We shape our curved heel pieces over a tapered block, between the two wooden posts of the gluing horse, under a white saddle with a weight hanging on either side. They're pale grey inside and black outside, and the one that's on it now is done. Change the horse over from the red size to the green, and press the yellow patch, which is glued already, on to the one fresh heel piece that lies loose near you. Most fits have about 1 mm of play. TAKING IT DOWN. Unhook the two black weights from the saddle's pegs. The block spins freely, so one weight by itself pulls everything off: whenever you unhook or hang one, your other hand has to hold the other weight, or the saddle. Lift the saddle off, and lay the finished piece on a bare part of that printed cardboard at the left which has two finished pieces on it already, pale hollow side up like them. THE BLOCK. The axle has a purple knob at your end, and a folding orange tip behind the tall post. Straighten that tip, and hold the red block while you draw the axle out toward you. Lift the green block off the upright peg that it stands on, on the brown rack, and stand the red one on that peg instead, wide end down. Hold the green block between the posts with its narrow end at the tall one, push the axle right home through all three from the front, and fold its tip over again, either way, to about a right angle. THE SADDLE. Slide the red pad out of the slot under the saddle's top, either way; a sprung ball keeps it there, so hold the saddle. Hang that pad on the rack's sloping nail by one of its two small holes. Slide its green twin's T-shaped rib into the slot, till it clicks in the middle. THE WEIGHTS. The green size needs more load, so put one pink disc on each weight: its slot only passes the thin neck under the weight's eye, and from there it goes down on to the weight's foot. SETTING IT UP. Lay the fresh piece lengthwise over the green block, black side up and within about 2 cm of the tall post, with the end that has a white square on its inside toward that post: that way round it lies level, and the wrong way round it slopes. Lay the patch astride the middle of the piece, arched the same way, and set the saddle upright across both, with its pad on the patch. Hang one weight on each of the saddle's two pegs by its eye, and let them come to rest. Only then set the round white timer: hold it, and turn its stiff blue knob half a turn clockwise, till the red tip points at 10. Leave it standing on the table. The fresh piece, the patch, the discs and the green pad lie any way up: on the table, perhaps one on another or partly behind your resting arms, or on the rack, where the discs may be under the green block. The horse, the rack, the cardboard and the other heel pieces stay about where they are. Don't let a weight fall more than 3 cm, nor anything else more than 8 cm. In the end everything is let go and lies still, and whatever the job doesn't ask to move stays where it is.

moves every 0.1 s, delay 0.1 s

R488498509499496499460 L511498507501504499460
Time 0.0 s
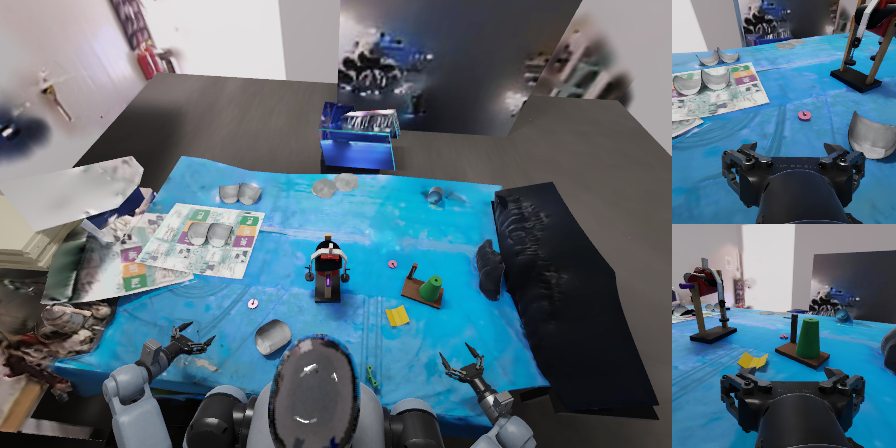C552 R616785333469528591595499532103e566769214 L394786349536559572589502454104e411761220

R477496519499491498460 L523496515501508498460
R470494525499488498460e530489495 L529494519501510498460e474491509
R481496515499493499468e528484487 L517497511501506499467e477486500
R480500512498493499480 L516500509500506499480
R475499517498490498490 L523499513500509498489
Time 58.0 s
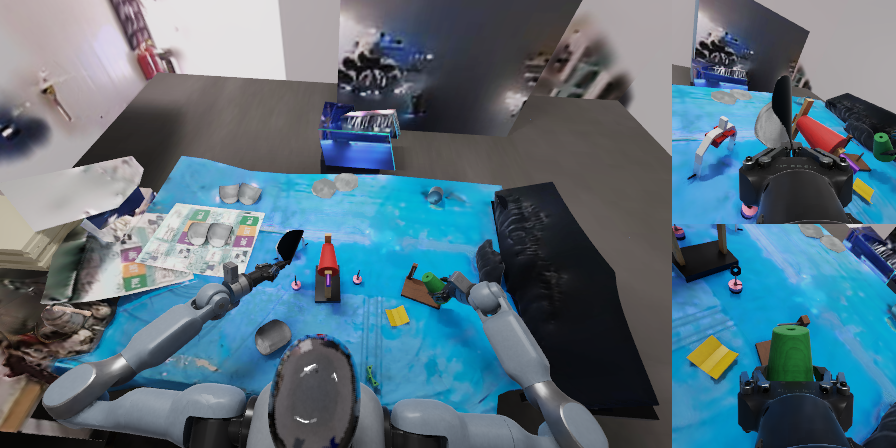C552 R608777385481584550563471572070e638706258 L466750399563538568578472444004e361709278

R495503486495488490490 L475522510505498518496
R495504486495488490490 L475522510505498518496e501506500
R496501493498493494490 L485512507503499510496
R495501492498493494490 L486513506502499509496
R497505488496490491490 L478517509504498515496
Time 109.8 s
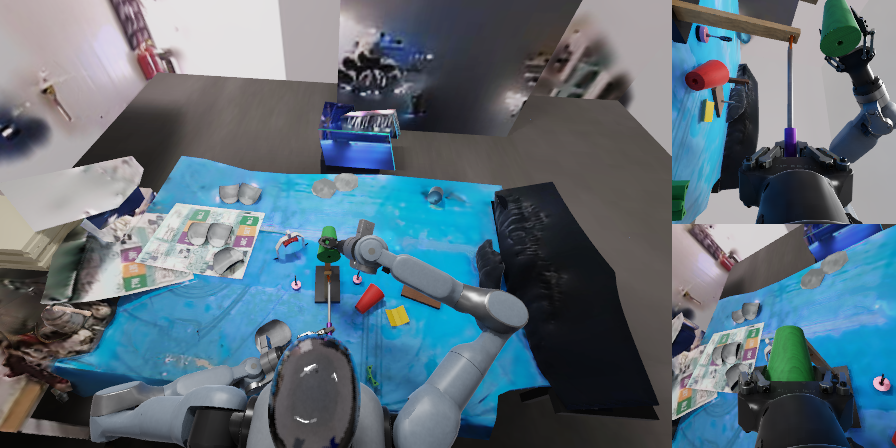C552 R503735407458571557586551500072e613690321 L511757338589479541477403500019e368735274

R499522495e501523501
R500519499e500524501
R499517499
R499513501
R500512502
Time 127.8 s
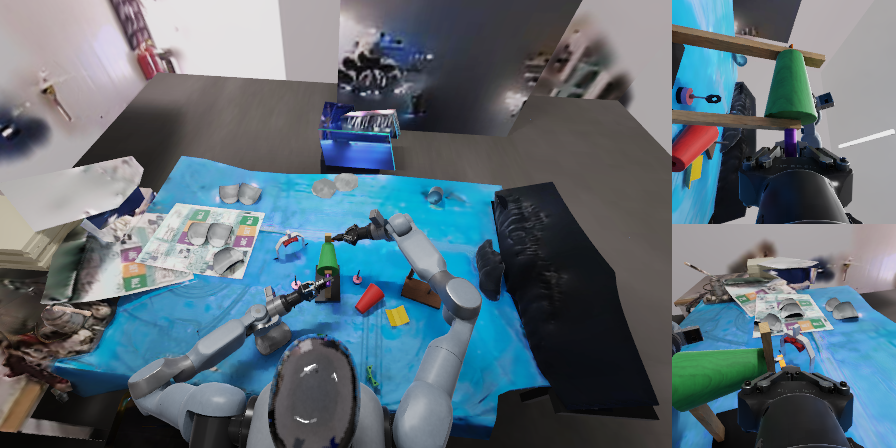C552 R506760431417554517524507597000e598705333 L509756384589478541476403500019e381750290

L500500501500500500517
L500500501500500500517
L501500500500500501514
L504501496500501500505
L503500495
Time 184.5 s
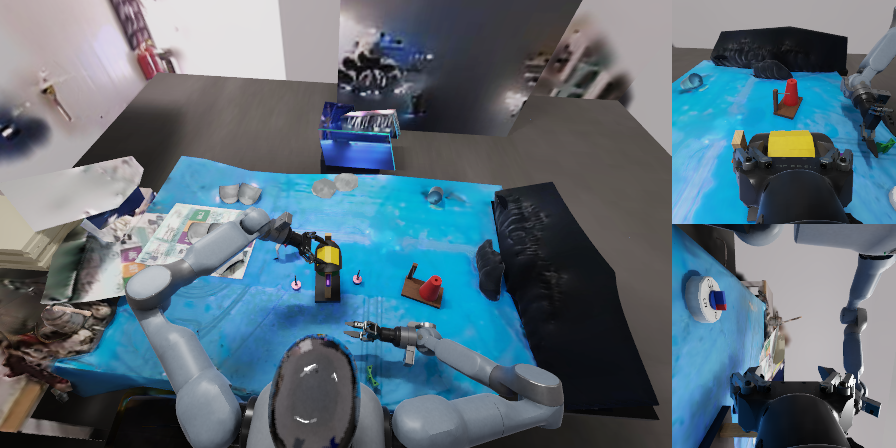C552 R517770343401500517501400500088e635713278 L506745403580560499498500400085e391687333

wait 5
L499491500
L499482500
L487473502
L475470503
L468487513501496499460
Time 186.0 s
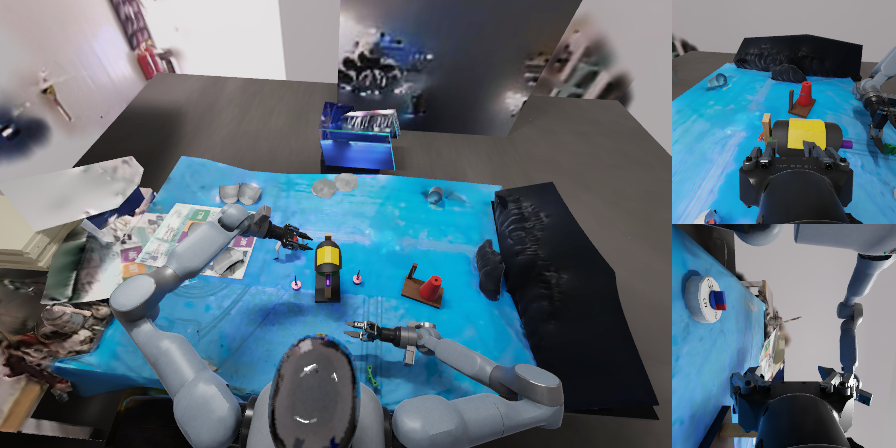C552 R517770343401500517501400500088e635713278 L488742413582556510511501401040e383690327

L483514516500494498500
L483514516501494498500
L481516519502493497500
L475522522500491497500
L483515515500494499500
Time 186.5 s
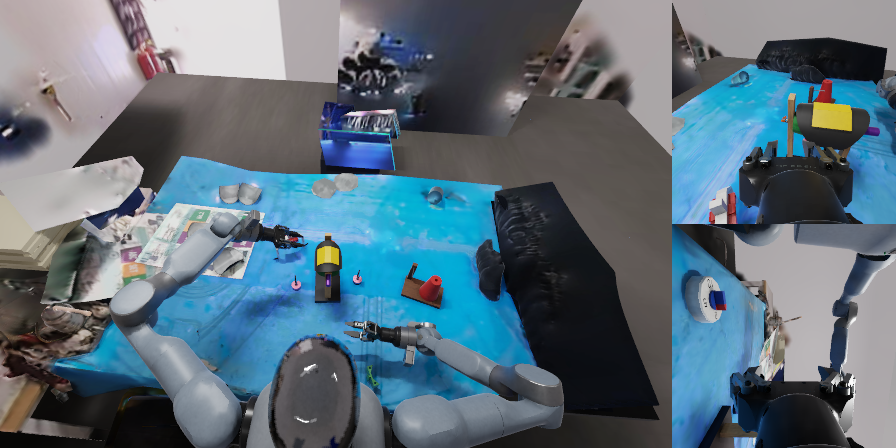C552 R517770343401500517501400500088e635713278 L479751422583552521523501403040e381696325

L483515516501494499500e498513498
L480517520501493497500e499517498
L474523522500492497500
L481515516500494498500
L483513517501494498500
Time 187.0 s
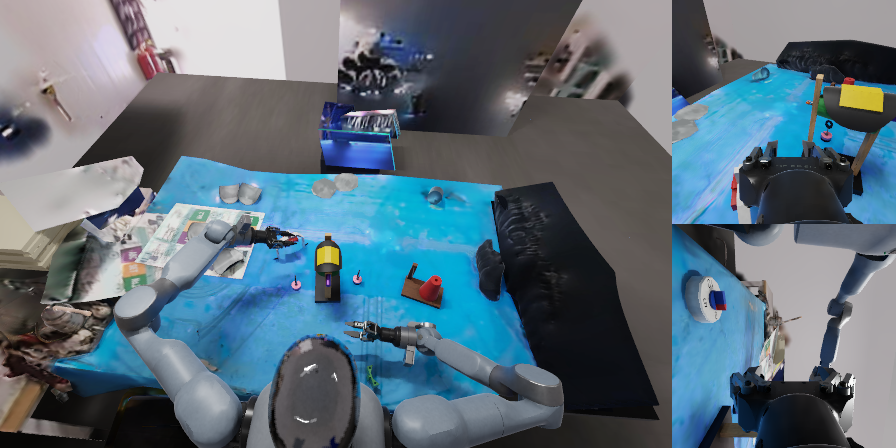C552 R517770343401500517501400500088e635713278 L470759430582549530534500406040e381702324

L481515520502493498500
L476521521501492498500
L483515515500494498500
L487512513500495498500
L489509513501496498500
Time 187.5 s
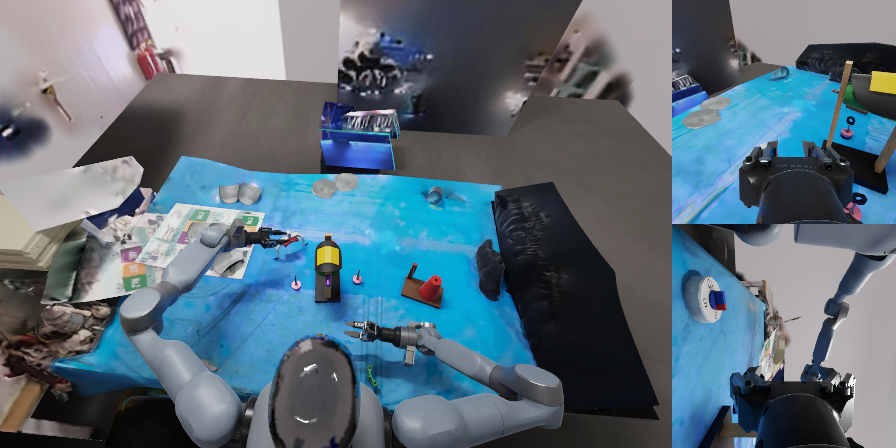C552 R517770343401500517501400500088e635713278 L462766439580545539544500410040e382706325

L488511512501496499500
L489509510501496499500
L492506508e502510500
L494505506500498500500
L496504505
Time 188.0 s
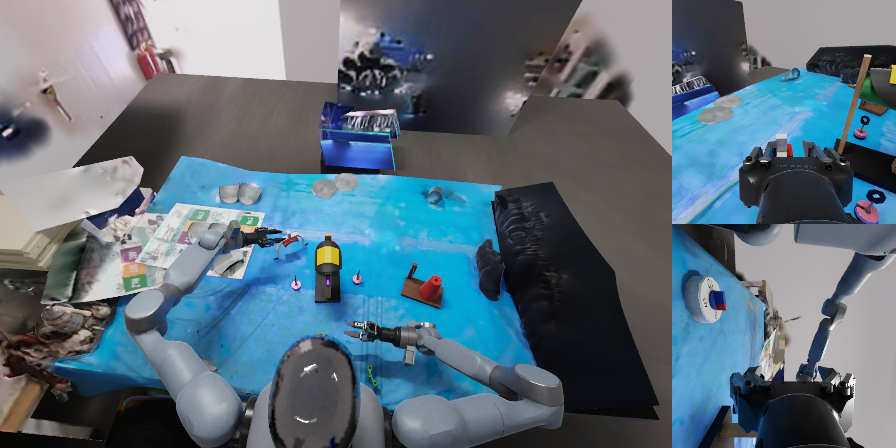C552 R517770343401500517501400500088e635713278 L457770443579543544549500413040e383709325

L496503504500499500500
L496503504501499499500
L497503504
L497504504500499500500
L498502503
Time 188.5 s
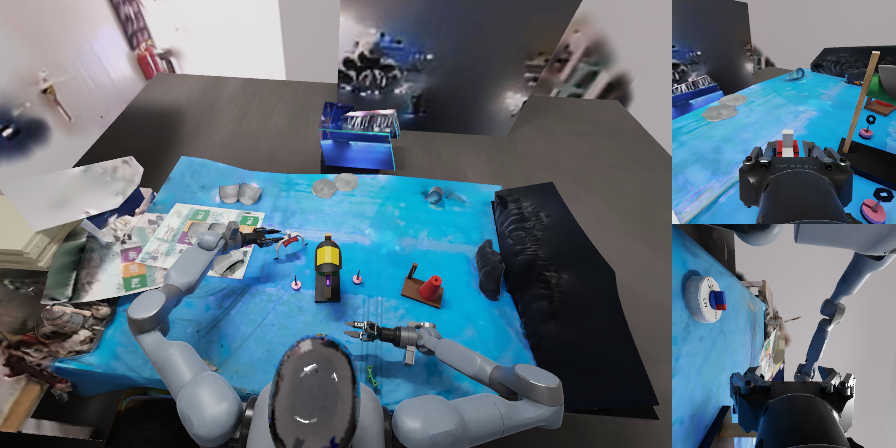C552 R517770343401500517501400500088e635713278 L455772445578543546551500414040e383711326

L499500502
hold
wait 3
L507503504500499499500
L512506507
L511507504
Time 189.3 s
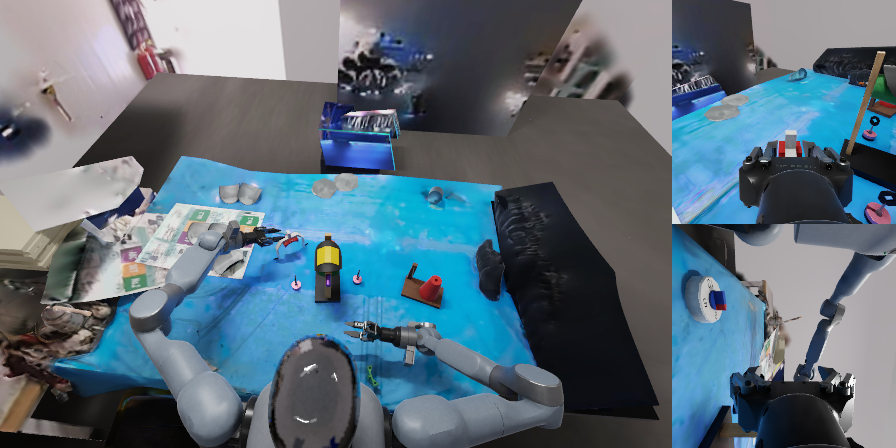C552 R517770343401500517501400500088e635713278 L458773447578542547551500414040e385712327

L507505505
L506505507
L508505506
L504503503
L502503503
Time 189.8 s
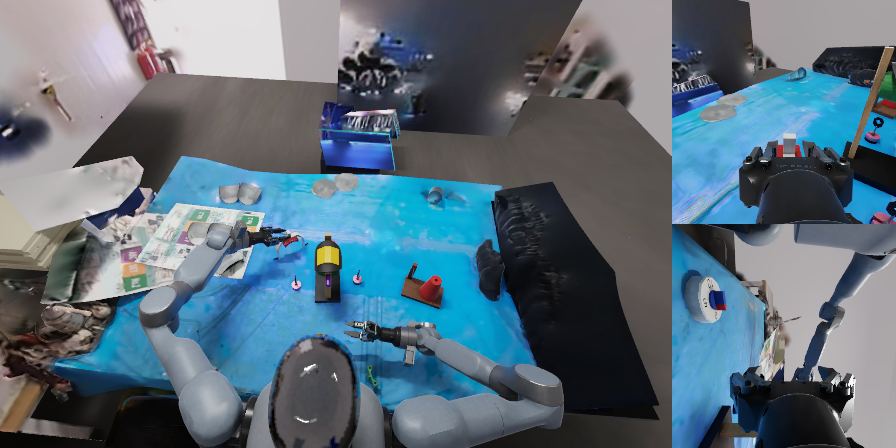C552 R517770343401500517501400500088e635713278 L461775449578542546551500414040e388713330

L503503503
L505503503
L504502503
L504503503
L504503503
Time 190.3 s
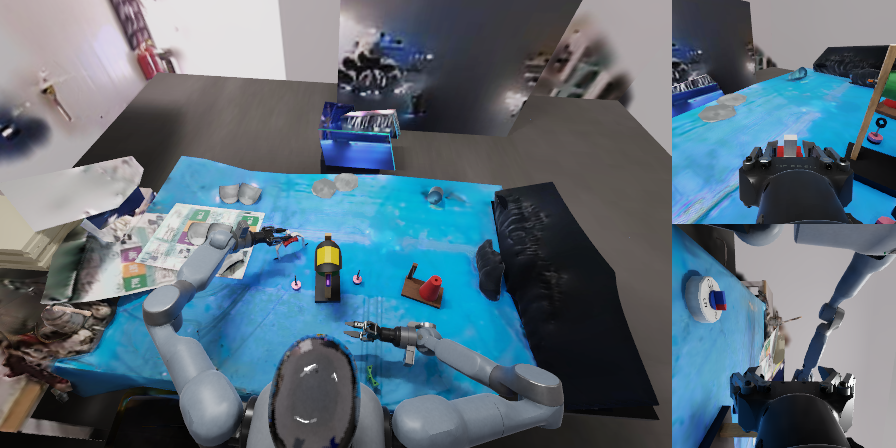C552 R517770343401500517501400500088e635713278 L463776450578542547552500414040e390714331

L502502502
L500501501500500500469
L499500501500500500469
L500500500501500500477
L500500500501500500490
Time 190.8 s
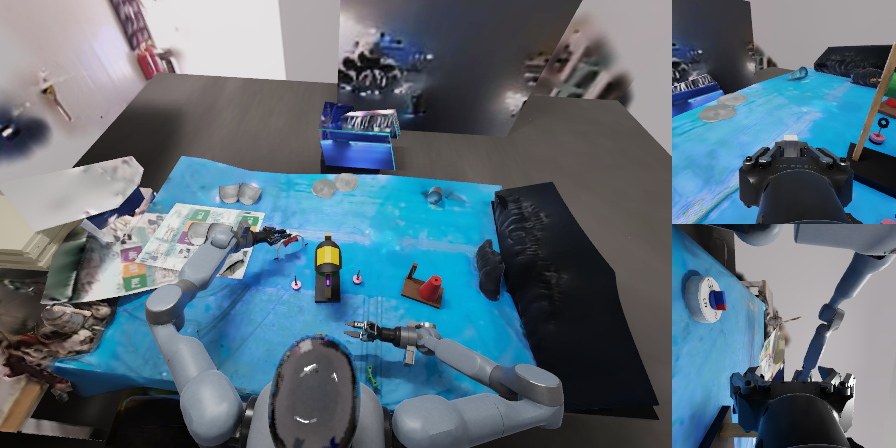C552 R517770343401500517501400500088e635713278 L464777451578542547552500414020e390715332

L501500499500500500489
L500500499500500500489
hold
hold
hold
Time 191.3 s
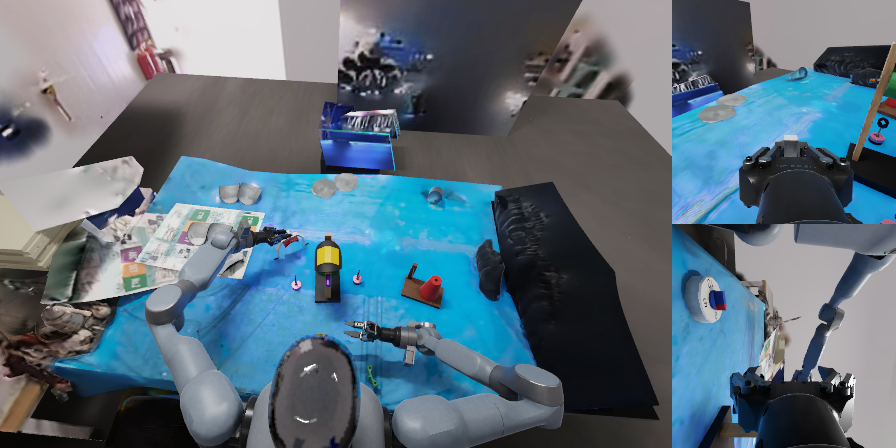C552 R517770343401500517501400500088e635713278 L464777450578542547552500414020e390714331

hold
R501500499494503503490 L500487500
R502501497488506507490 L500475500
R502504492486506509493 L501468490
R502503492487505509500 L502469478501499498490
R501502495491503506500 L503480476
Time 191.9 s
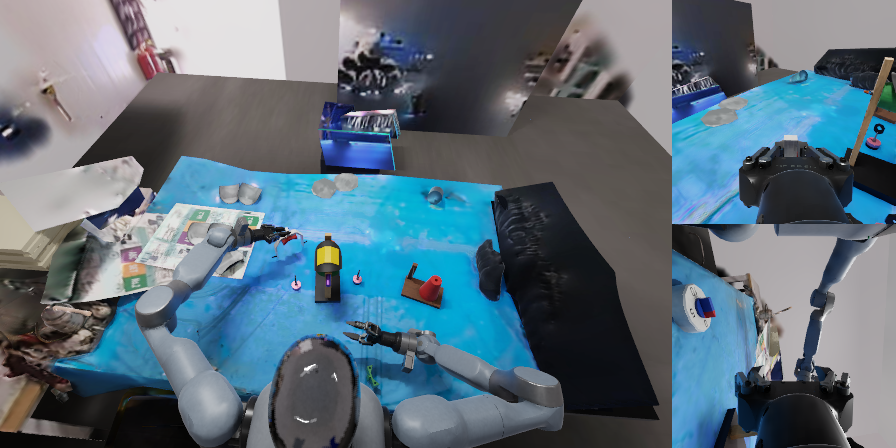C552 R518770342404492526513402516079e635714276 L462768447577542548553500416020e384711326

R500501495492503505500 L507485472500501497490
R501500496491504506500 L507486468500500497490e479502472
R501501494490504506500 L502488463500499497490e477502467
R501502495494502504500 L505492474
R501501495494503504500 L507492474500501498490
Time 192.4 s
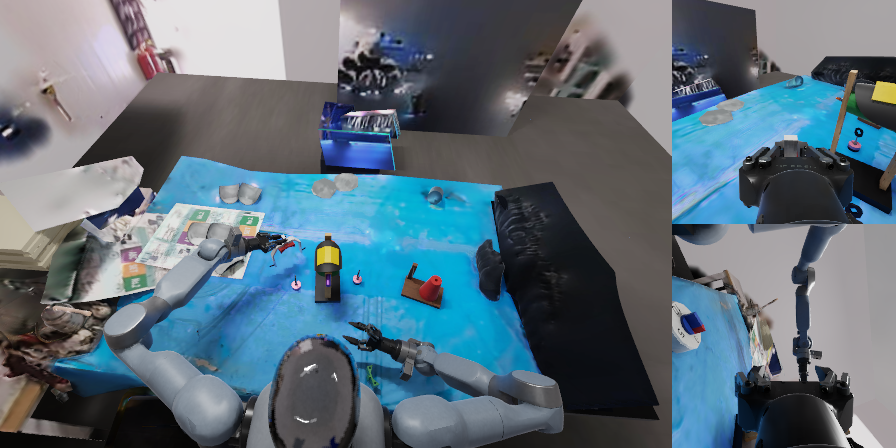C552 R519771341407487534523407528079e635715275 L462764432577540549554498416020e373709313

R501501496491504505500 L504488470500500497490
R501501494490504506500 L501489463500499497490
R500501495494502504500 L505493476
R500501496494502504500 L508492475500501497490
R501500497492504506500 L505490470499500496490
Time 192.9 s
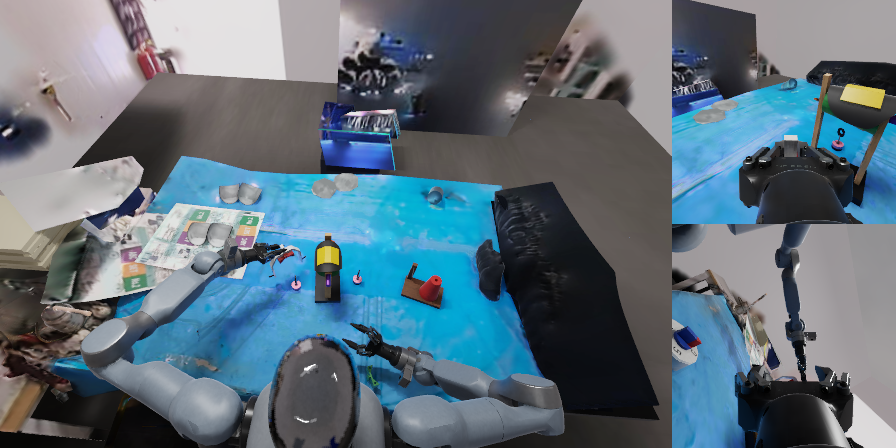C552 R520771341410485541532413537079e635716274 L463760419578537550555495417020e367707302

R501501494490504507500 L502491463499500496490
R500501495493502504500 L506493475e493501481
R500500496494503504500 L508494475498501497490e495501483
R501501496492504505500 L508493469497501495490
R501502494490504506500 L508493463496501495490
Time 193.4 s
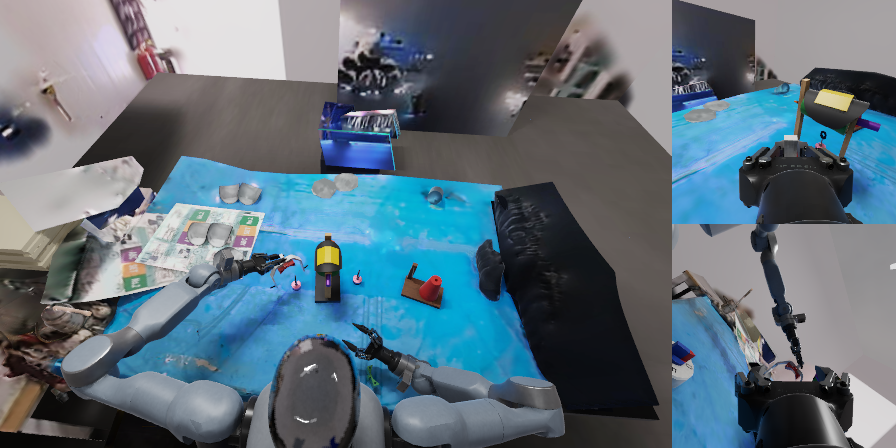C552 R520771339415483550543422546079e635717273 L463757404580534549555489417020e363705291

R501500496494502504500 L508495476497501496490
R500500496494502505500 L510497476496502496490
R501501497492504506500 L511497470495502494490
R500501494490504506500 L513497462493502493490
R500500495493503504500 L510499474495502495490
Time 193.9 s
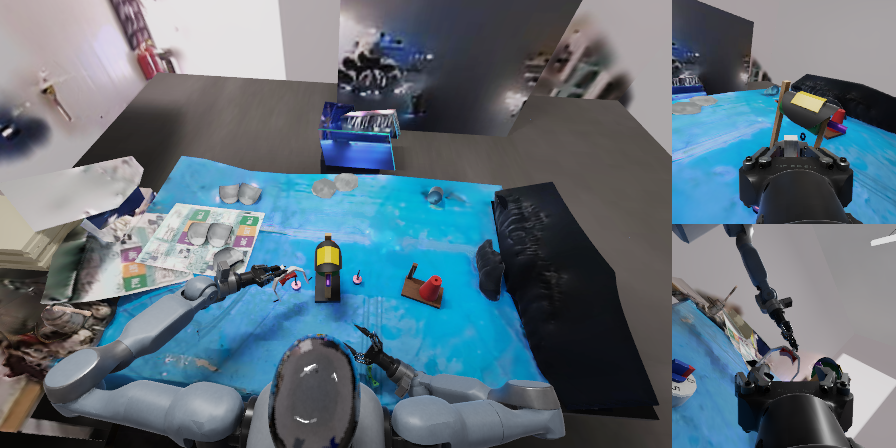C552 R521772339420482558553433552079e635718272 L467756390584531545553478418020e361702283

R500500496494503504500 L512499475495502495490
R501501496492504506500e500500502 L514498471493502493490
R501501495490504507500 L518499464491504491490
R500500496494502504500 L512499477494503494490
R500499497494502504500 L513500479495502495490
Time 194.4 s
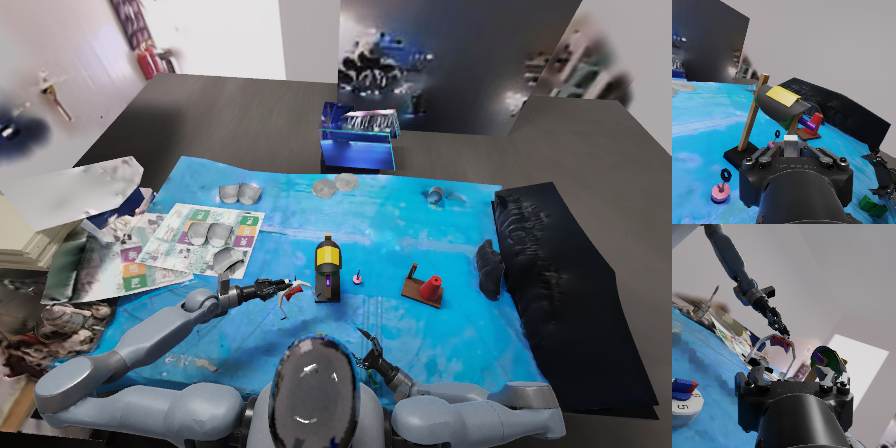C552 R522772337425483564561444556079e635718272 L473755377588527538546463419020e360700278

R501500497492504506500 L518500474493502494490
R501500495490504507500 L523503466491503493490
R500500495494502504500 L515501478494502496490
R500500495494502504500 L517502482496502497490
R501501496492504505500 L523503480495502497490
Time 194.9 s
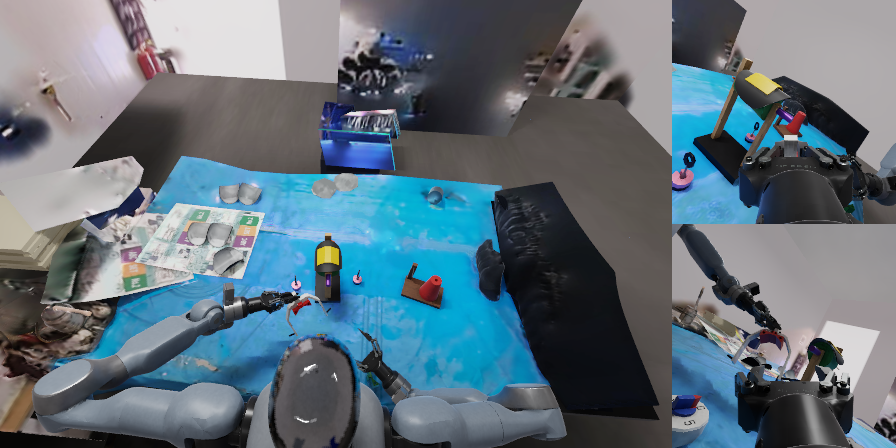C552 R523773337431485571569457559079e635718271 L480756367591524534541452422020e360700278

R501501495490505507500 L530505473493503497490
R500500496494503505500 L520503481496502498490
R500500496494502504500 L522504485498501499490
R501500497492503506500 L528507487498500501490
R500500495490504507500 L537507481497502501490
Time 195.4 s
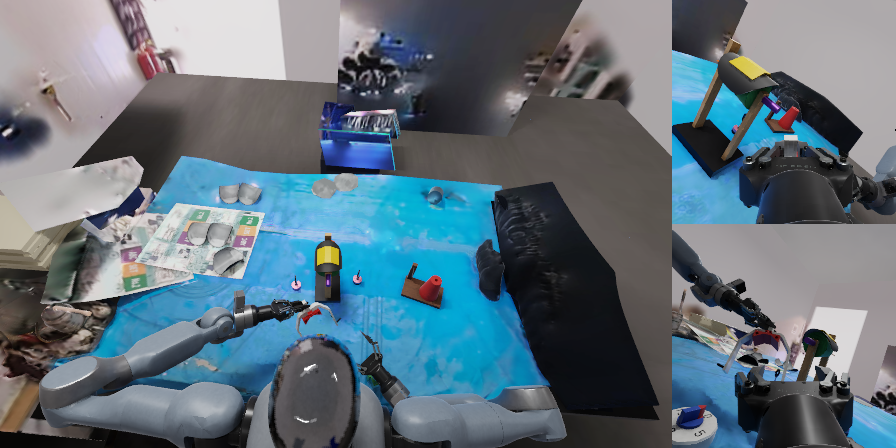C552 R524773336437489577576472558079e635719270 L492759358592525531540447425020e361703281

R500500496494503504500 L524503486e502514507
R500499496494503504500 L523505488499502502490e503517508
R501500497492504506500 L529509492500500504490
R500500495491504507500 L536507488500501503490
R500500496494502504500 L525502490
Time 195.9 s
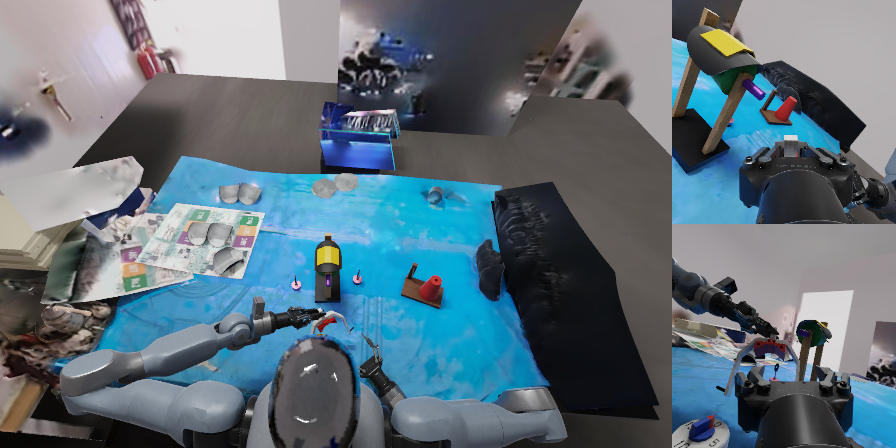C552 R525774335443494582582486556079e635719270 L506764353590531530542448426020e363710288

R500499497495502503500 L519503492499501502490
R501500498495502504500 L518506494500501503490
R500500497495502504500 L519503492500501502490
R500500497496502503500 L515502494
R500499498497502502500 L513501495500501501490
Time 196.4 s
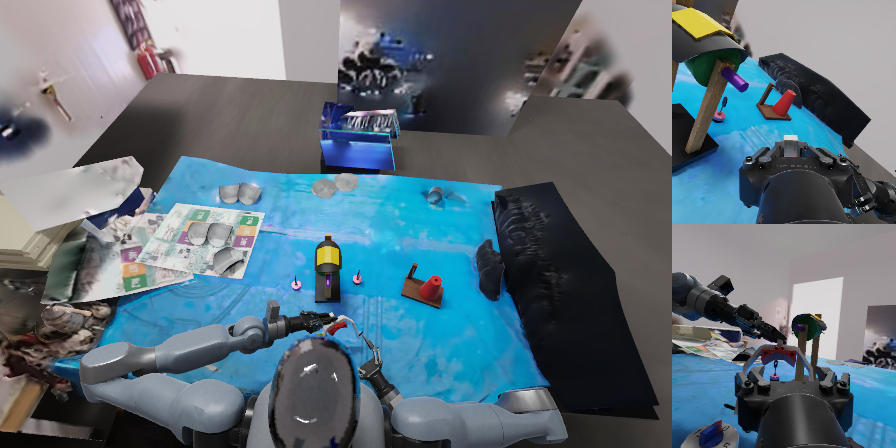C552 R525774334446498584584495553079e635719269 L514766351589534530544449426020e366716294

R500500498497501502500 L510501496
L508500497
R499500498498500501500 L507500497
R500500498498501501500 L507501497500500501490
L507501496
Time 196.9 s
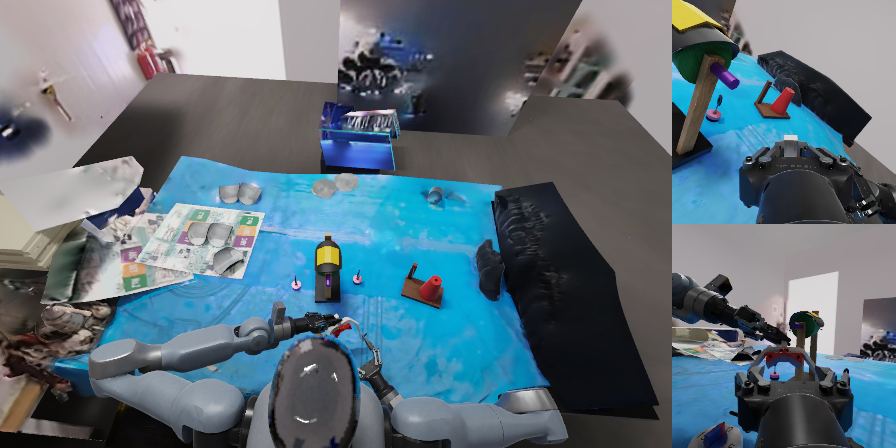C552 R525774333448500585585499552079e635720269 L517767350588536530545450426020e367719297

R500500499498501502500 L508500495
L506500497
L503500498
Re500501495 L502500499
Re500501495
